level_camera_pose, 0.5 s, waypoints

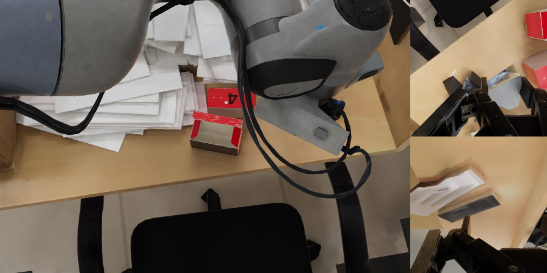R 445 458 410, -6 86 50, -99 2 -15, 87. L 120 752 292, -9 100 2, -89 -9 44, 44. Camera 861, -4 95 31, 100 5 0
R611614352494586550401502485087 L530688323491600502411491544044

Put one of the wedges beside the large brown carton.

R611614352494586550401502485088 L477679313489599500403489480003
